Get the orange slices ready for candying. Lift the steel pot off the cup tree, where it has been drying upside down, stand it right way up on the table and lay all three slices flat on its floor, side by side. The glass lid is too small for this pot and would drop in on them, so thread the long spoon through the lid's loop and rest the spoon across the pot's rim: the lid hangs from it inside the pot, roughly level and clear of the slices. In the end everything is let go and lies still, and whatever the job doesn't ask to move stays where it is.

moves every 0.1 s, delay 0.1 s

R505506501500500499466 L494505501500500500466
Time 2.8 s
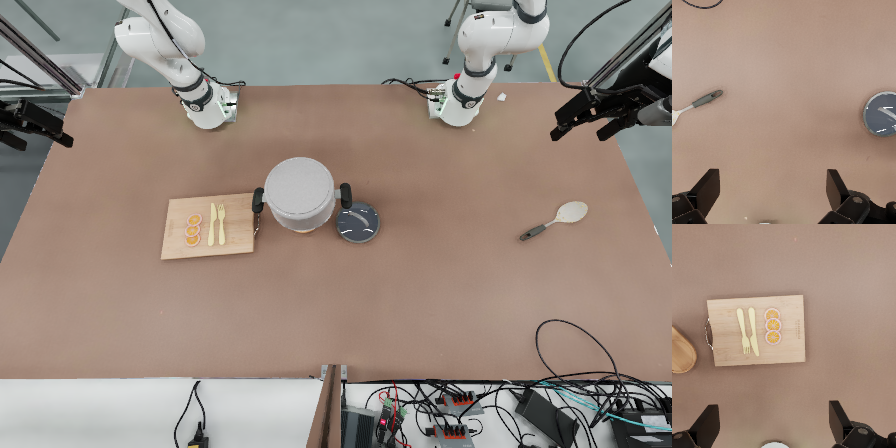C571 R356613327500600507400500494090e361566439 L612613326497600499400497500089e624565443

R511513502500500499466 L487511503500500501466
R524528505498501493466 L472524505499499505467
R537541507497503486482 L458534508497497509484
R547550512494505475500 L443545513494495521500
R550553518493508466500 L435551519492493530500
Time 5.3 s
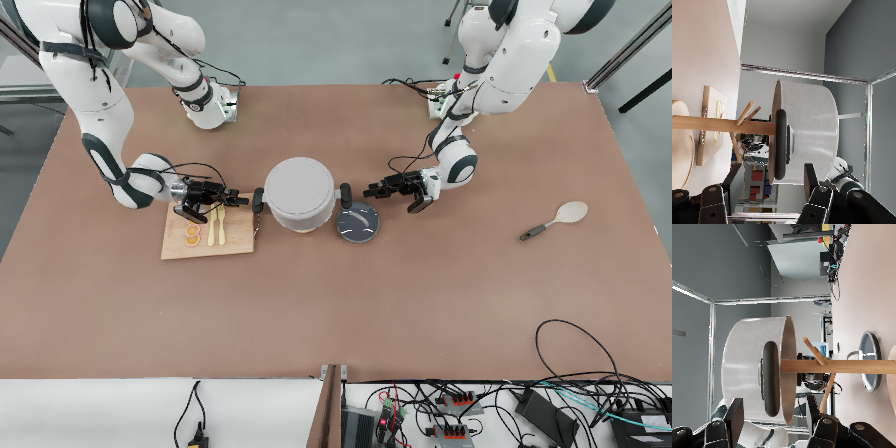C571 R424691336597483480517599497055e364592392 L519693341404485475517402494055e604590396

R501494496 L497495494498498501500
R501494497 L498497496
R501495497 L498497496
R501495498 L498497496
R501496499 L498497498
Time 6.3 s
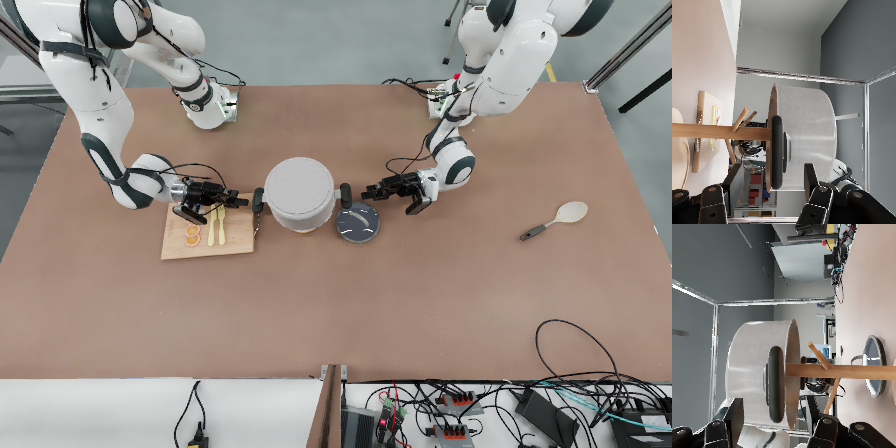C571 R424690335596482479518598496055e364592392 L518692339405484474518402496055e603590396

hold
hold
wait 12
R507499498 L493499498
R515496495 L485497496
R526494493 L473496494
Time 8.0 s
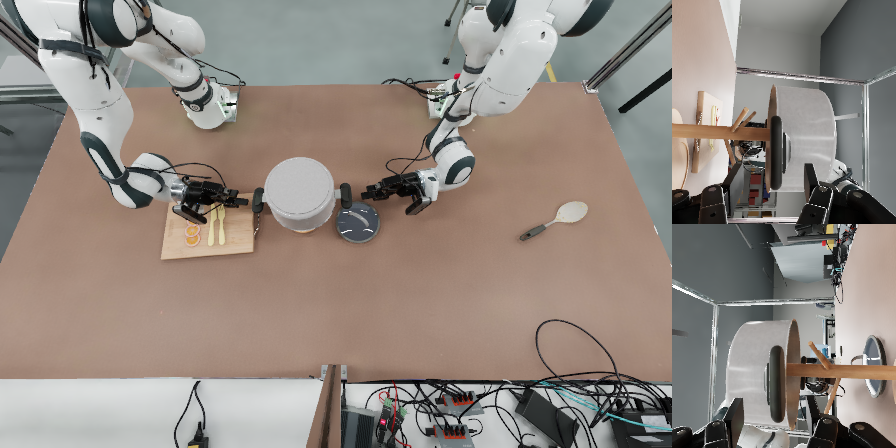C571 R424689335596482479517598496055e365591393 L517691339405483474518402496055e603590396

R535492492501500501500 L463496493
R534493493 L462498493
R529494494 L465500492
R520495495 L474503493
R513496495503499499500 L482505493
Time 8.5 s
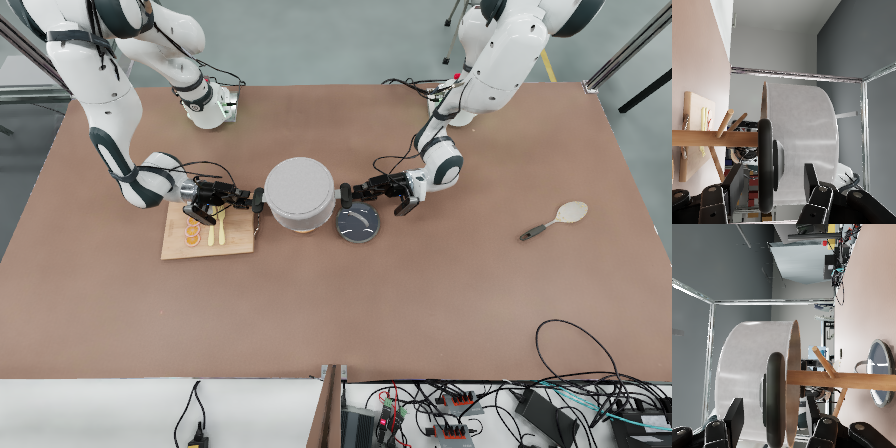C571 R435687333596483479516599494055e368589395 L506688337405482474519402498055e600590397

R507498495503500499500 L489507494
R504499495503500499500 L494508495
R504499495503500499500 L496508496503500499500
R504499496503499499500 L496507497503500499500
R504499496503499499500 L496506497
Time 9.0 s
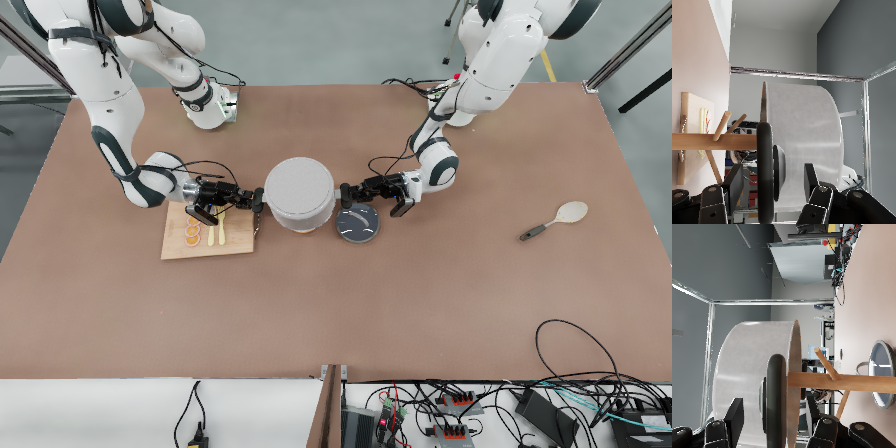C571 R436687332596484479515599494055e369589395 L504688336405482474519402499055e599591397

R504499496503499499500 L496505497
R504499496 L497503498
R503500496 L499502499
R502500497
R501501498
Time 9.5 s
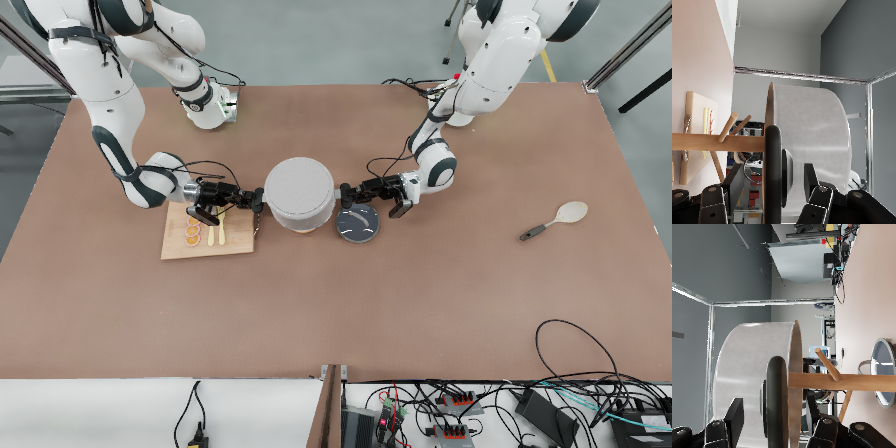C571 R437687332596483479516599496055e369589395 L503689336405484474518402496055e598592397

hold
hold
R500502500
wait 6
R500502500500500500460 L501499500500500500460
R500502500500500500460 L501499500500500500460
